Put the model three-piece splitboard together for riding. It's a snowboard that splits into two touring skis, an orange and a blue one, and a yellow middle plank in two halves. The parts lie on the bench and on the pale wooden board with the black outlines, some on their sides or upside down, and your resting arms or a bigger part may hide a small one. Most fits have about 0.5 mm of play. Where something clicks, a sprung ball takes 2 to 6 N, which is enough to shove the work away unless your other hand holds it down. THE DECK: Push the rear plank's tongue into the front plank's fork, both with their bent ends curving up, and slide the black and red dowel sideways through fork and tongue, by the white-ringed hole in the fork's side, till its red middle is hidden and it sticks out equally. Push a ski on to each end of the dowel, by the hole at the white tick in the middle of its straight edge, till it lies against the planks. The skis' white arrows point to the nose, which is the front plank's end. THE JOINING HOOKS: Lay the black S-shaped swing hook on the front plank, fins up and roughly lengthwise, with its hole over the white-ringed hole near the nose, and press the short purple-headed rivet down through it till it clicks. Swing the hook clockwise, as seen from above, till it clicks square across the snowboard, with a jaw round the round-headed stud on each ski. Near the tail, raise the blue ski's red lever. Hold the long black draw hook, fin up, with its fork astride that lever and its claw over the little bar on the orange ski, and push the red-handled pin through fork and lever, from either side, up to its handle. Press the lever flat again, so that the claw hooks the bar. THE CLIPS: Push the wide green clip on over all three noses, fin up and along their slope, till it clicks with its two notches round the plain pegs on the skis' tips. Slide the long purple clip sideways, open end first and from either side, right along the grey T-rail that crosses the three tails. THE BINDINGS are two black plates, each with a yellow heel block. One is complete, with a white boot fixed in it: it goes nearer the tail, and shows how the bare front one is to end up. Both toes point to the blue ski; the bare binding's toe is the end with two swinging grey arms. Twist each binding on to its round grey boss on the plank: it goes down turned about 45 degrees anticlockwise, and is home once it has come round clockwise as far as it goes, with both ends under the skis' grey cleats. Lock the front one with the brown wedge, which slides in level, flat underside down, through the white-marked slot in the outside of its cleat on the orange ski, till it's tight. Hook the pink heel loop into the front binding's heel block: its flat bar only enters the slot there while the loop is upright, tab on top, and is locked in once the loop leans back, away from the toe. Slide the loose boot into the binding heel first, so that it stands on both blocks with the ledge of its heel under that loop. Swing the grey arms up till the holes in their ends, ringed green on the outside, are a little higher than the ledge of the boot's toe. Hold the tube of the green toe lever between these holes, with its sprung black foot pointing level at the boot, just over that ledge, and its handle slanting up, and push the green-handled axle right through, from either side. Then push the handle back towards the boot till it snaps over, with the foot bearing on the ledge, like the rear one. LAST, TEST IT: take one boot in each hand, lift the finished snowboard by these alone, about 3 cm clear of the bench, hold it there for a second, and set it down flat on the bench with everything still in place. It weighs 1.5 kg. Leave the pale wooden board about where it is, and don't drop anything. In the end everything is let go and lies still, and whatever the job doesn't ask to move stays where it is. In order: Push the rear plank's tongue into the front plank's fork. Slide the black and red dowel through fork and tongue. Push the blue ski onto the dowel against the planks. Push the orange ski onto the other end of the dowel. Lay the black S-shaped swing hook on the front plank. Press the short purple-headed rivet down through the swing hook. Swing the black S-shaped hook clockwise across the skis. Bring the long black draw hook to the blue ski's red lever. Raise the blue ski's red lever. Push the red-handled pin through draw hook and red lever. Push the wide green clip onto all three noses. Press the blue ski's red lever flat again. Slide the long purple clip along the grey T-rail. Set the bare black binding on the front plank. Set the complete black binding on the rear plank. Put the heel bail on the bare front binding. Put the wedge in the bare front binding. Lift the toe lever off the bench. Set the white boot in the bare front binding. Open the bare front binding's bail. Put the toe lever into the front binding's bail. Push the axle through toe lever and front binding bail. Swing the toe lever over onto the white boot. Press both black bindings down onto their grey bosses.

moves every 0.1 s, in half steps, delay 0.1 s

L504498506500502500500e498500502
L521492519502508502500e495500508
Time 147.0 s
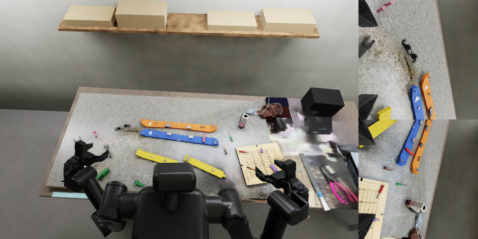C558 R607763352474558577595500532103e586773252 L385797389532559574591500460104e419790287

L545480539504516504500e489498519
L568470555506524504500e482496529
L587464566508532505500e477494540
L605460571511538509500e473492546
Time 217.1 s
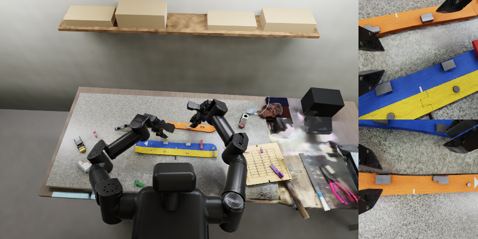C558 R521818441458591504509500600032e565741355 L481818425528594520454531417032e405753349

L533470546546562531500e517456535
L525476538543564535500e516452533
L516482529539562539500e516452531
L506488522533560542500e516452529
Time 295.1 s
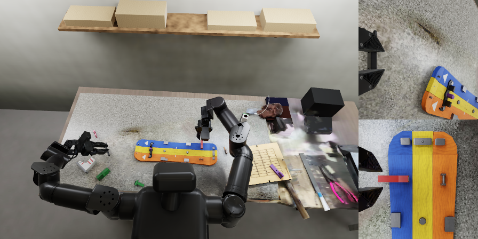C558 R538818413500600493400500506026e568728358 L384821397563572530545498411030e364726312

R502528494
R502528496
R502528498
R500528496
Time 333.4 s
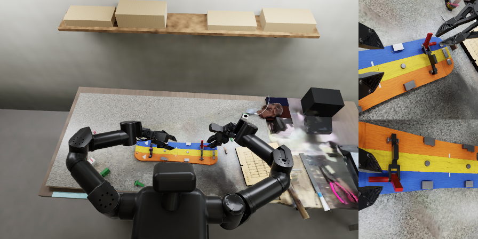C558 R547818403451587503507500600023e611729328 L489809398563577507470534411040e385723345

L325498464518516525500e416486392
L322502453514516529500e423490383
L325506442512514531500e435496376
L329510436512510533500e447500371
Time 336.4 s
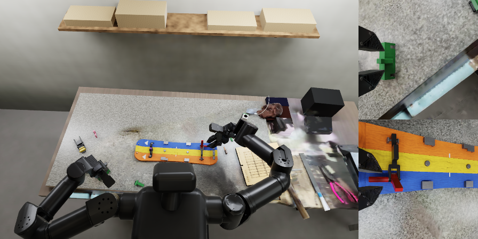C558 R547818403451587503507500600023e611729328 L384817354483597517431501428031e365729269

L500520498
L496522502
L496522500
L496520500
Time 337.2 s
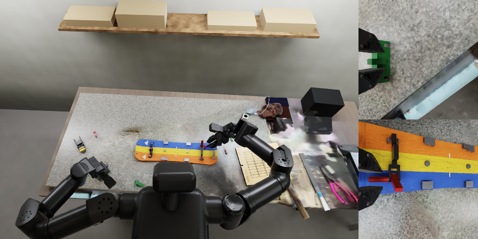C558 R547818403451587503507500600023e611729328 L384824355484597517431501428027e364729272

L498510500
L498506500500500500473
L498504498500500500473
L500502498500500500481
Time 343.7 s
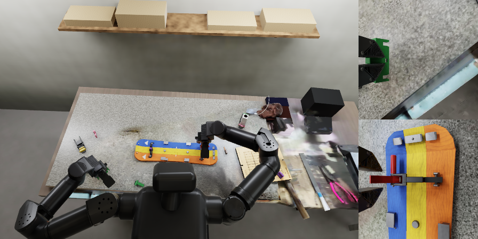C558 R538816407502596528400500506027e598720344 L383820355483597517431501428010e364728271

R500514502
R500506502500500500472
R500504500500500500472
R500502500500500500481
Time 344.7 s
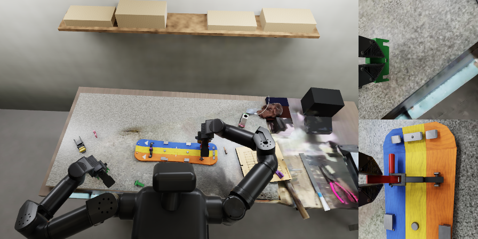C558 R538818408501597522400500506014e594720346 L383820355483597517431501428010e364728271

R501510508470500502490
R501510508470500500490
R501510508470500500490
R500508506484500501514
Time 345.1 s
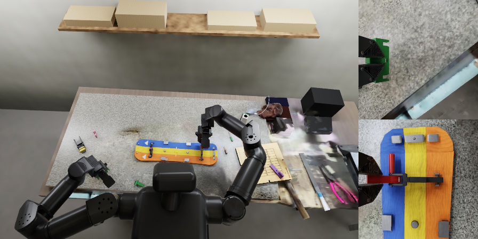C558 R538820409500600501400500506014e582721354 L383820355483597517431501428010e364728271

R500506504496500500508
R500502500498500500506
hold
hold
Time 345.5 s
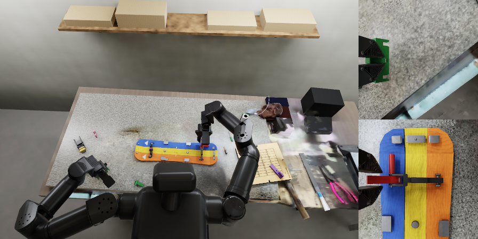C558 R538821410500600496400500506021e575722356 L383820355483597517431501428010e364728271

hold
R500490498502500500500
R500478502
R500468506506500500500
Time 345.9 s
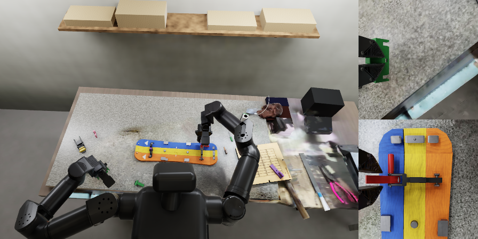C558 R538820409500600496400500506021e576722356 L383820355483597517431501428010e364728271

R498474506
R500480504504500500478
R500484506502502500478
R499498512502502500486
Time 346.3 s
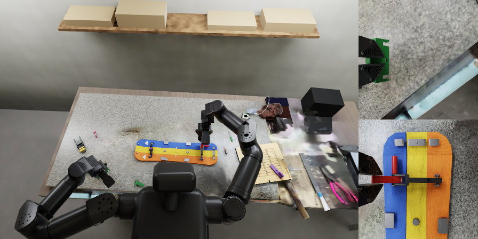C558 R538816410501600498400501506014e578720355 L383820355483597517431501428010e364728271

R499512518502500502487
R501518518502500500487
R501520516
R501522514
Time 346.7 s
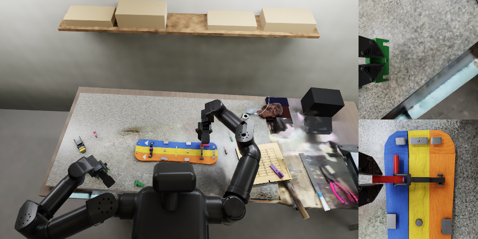C558 R538818412500600499400500506014e576721356 L383820355483597517431501428010e364728271

R501522514
R501516508
R500514506
R500516506
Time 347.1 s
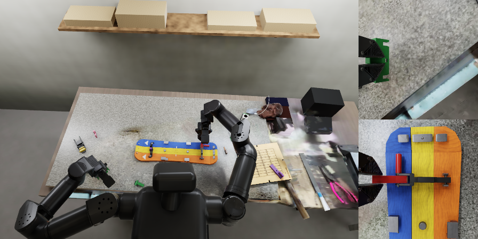C558 R539821414501600499400501506014e572723357 L383820355483597517431501428010e364728271

R500518506
R500514504
R500510504
R500508504
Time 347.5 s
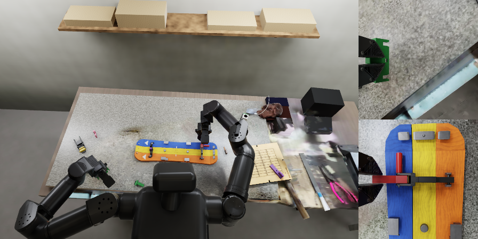C558 R539824415501600499400501506014e570725358 L383820355483597517431501428010e364728271

R500506502
hold
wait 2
R500490502500500502507
R500478502
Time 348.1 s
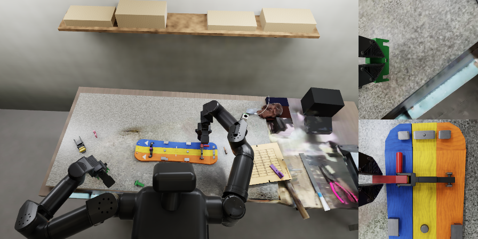C558 R539824415500600499400500506014e569725358 L383820355483597517431501428010e364728271

R500478502
R500474504502500500514
R500470504502500500506
R498474506
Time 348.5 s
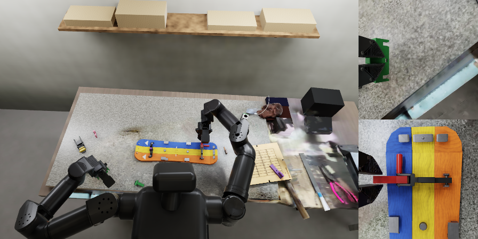C558 R539821415500600499400500506019e571723358 L383820355483597517431501428010e364728271

R498488504
R498496502
R500496502
R500496504
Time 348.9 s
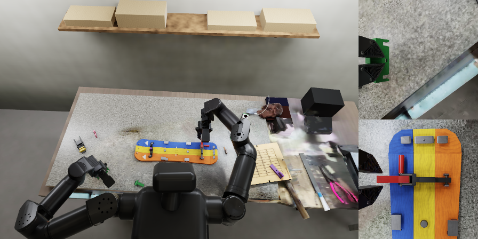C558 R539819415500600499400500506021e572722358 L383820355483597517431501428010e364728271

R500496504
R498498502
R498498502
R498496502
R500496502
R498498502
R498498504
R498496504
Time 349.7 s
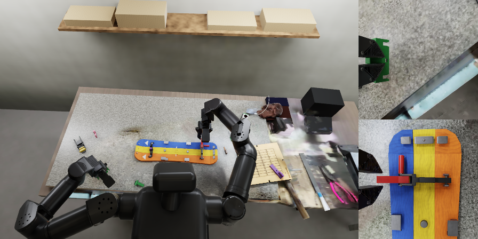C558 R539819415500600499400500506020e572722358 L383820355483597517431501428010e364728271

R498496502
hold
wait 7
R500500500500502500479
R500500500500500500479
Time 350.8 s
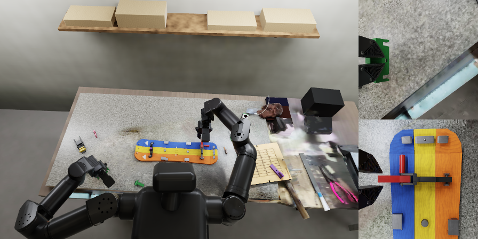C558 R538818415500600499400500506013e572722358 L383820355483597517431501428010e364728271

R502502500500500500487
hold
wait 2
R500508500
R500512502
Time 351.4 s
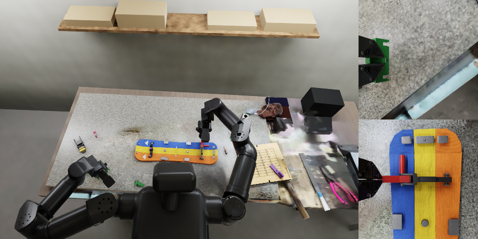C558 R539818415500600500400500506000e572722358 L383820355483597517431501428010e364728271

R500516500
R500514498
R502514496
R502514496
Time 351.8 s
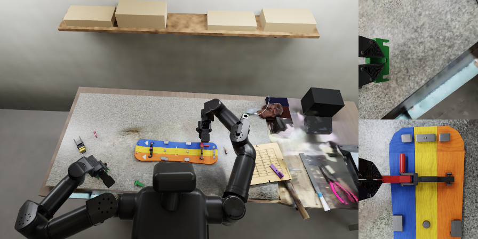C558 R539821416500600500400500507000e571723358 L383820355483597517431501428010e364728271

R500512498
R500512498
R500510498
R502510496
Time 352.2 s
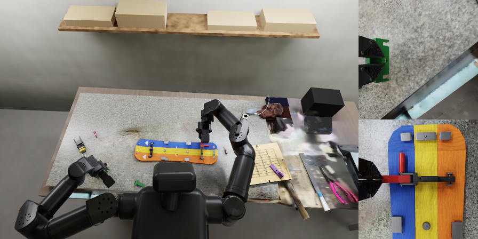C558 R539822416500600500400500507000e570724358 L383820355483597517431501428010e364728271

R502510496
R502510496
R502510496
R500510498
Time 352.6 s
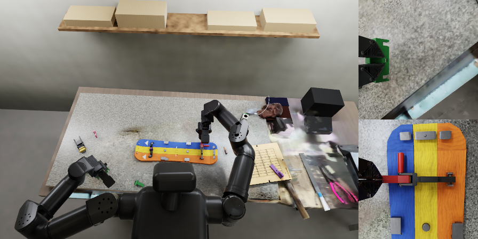C558 R539823416499600500400499507000e570724358 L383820355483597517431501428010e364728271

R500508498
R502508496
R502508496
R502510496
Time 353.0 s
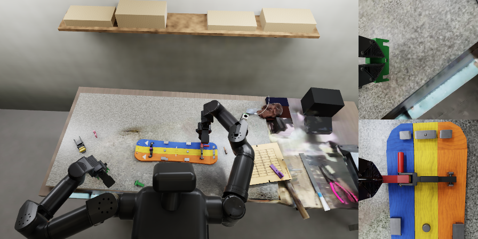C558 R539824416500600500400500507000e570725358 L383820355483597517431501428010e364728271

R502510496
R502512496
R502514494
R502514494
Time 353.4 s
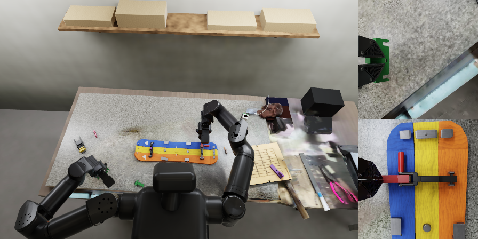C558 R539824416499600500400499507000e569725358 L383820355483597517431501428010e364728271

R502516494
R501516492
R501516492
R503516492
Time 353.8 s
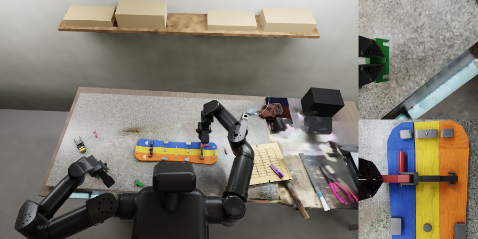C558 R538824417499600500400499507000e569725358 L383820355483597517431501428010e364728271

R503516492
R501514492
R501514492
R503516490
R503516490
R503514492
R503514492
R503516490
R503516490
R503516492
R503514492
R503514490
R503516490
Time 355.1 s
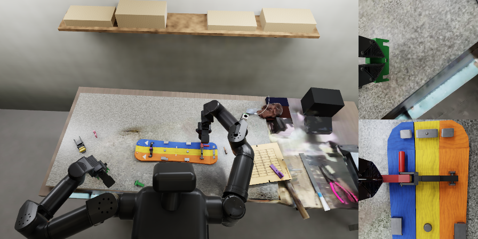C558 R538824417499600500400499507000e569725358 L383820355483597517431501428010e364728271

R503516490
R503514490
R503514490
R502504496
R500494500500500500500
R500484500500500500520
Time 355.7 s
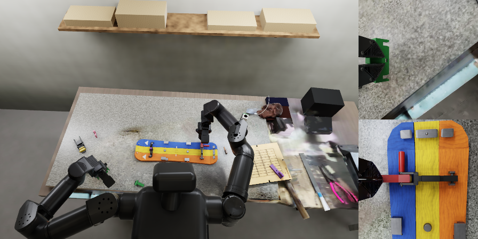C558 R538824416499600500400499507000e569725358 L383820355483597517431501428010e364728271

R500474500500500500520
R498478500500500500517
R500478500500500500526
R500474500500500500522
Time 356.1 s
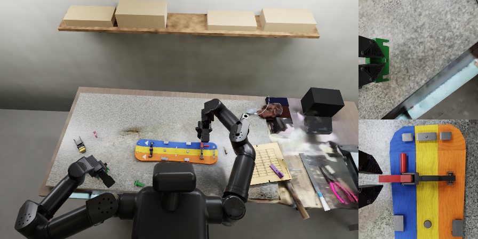C558 R539820416499600500400499507023e571723358 L383820355483597517431501428010e364728271

R500480502500498500516
R500492500500498500506
hold
hold
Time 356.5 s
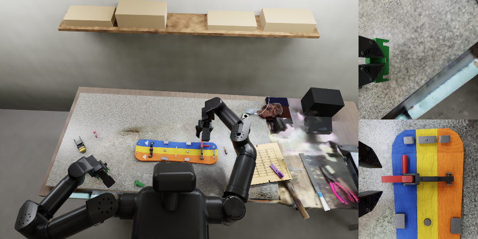C558 R539818416499600500400499507039e571722358 L383820355483597517431501428010e364728271

hold
hold
R492500503502500500500e504496500
R474500504506500500500e504490500
R452498501510498499500e504480500
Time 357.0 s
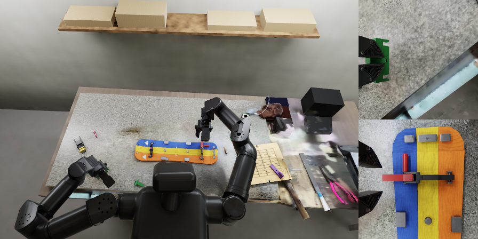C558 R537818417499600502400499507039e572721358 L383820355483597517431501428010e364728271

R435498495512496499500e502472500
R429500485514496499500e500466500
R432504471512496497500e500464500
R441506460510496497500e498464500
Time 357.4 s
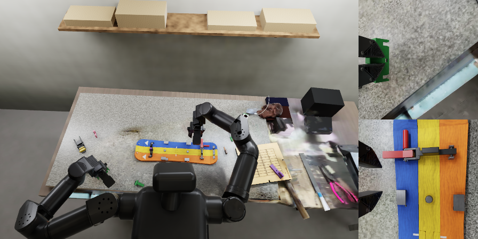C558 R524818416500599511400499506039e572716358 L383820355483597517431501428010e364728271

R455506457508498497500e500468498
R471506460506498498500e502474498
R484504471e500482498
R495502484e500492500
